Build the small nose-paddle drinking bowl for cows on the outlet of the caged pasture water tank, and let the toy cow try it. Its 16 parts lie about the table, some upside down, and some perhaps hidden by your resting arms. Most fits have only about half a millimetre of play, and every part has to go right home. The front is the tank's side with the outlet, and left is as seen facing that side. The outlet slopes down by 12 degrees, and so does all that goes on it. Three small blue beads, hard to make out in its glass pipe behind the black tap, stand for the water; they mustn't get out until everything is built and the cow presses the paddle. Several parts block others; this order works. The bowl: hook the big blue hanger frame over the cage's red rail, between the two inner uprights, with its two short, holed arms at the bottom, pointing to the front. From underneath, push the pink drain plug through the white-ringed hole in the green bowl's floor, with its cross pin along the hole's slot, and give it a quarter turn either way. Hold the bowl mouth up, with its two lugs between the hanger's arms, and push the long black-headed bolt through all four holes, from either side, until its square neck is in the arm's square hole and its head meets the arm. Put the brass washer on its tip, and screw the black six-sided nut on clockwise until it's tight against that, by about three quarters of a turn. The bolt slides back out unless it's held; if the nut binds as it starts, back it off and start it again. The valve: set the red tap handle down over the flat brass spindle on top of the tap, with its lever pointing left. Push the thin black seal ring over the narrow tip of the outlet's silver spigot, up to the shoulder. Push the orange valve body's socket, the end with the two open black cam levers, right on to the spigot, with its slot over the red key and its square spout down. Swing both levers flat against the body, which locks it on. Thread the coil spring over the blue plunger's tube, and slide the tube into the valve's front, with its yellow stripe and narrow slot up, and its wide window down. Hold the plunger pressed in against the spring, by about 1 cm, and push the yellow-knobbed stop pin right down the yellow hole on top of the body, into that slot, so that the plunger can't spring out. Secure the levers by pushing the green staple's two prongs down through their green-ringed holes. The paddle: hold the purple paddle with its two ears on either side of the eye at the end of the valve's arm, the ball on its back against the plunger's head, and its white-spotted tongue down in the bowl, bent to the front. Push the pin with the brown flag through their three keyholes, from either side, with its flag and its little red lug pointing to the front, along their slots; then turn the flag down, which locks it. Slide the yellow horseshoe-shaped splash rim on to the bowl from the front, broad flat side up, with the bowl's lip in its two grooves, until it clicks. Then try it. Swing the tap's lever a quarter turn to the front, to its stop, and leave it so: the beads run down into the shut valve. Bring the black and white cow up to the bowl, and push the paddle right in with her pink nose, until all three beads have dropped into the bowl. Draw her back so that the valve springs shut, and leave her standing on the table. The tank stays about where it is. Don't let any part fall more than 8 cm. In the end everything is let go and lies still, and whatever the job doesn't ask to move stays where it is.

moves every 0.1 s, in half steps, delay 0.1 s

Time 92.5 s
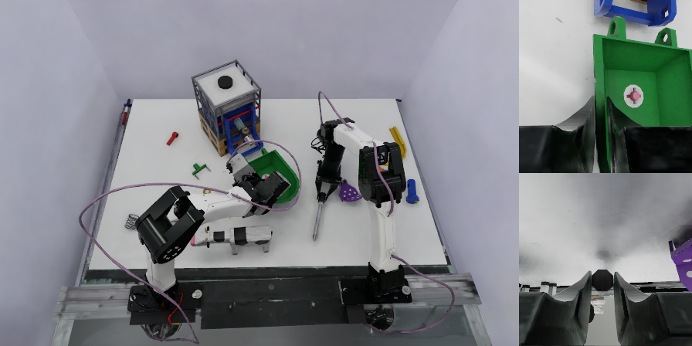C559 R561742372489593465596501473022 L501727381476553581581465547010

R497466503
R497468505
R497476505
R498488500
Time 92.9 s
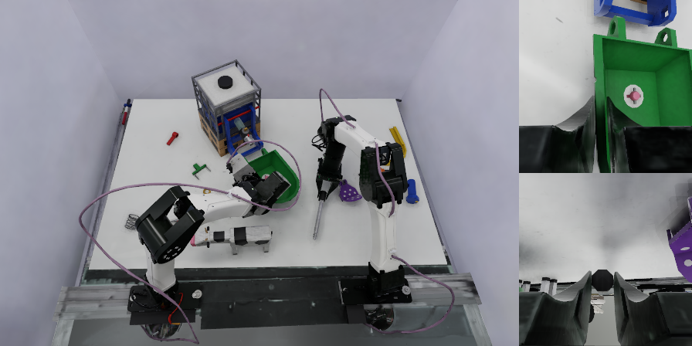C559 R561737373489594467596502473022 L501727381476553581581465547010

hold
R499504496
R500506498
R500506500
